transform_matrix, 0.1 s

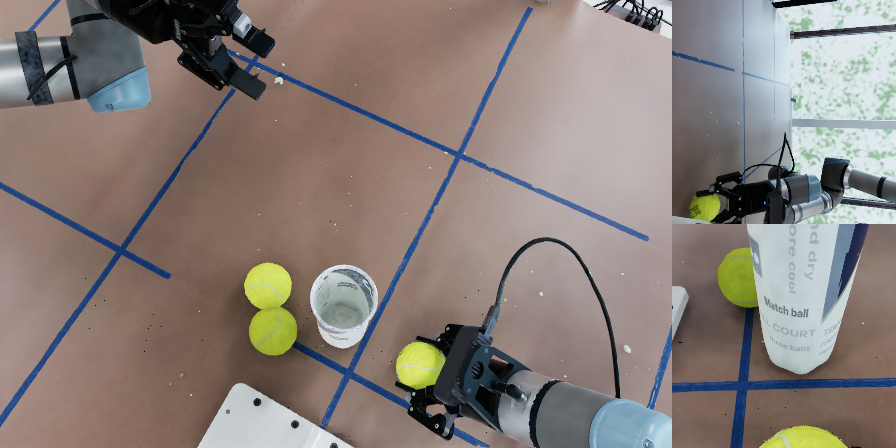R 252 -79 35, 2 64 -77, 100 -2 1, 65. L 415 204 312, -2 -97 -26, 0 -26 97, 87. Camera 148 -15 771, 30 16 -94, 46 -89 0
right matrix: 0.013 1.000 0.018 0.252 0.768 -0.021 0.641 -0.079 0.641 0.005 -0.768 0.035; gripper: 0.065
left matrix: 1.000 -0.004 -0.023 0.415 -0.023 -0.259 -0.966 0.204 -0.002 0.966 -0.259 0.312; gripper: 0.087

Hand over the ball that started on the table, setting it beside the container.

right matrix: 0.013 1.000 0.017 0.252 0.763 -0.021 0.646 -0.092 0.646 0.005 -0.764 0.050; gripper: 0.088
left matrix: 1.000 -0.004 -0.022 0.415 -0.023 -0.260 -0.965 0.204 -0.002 0.966 -0.260 0.312; gripper: 0.088
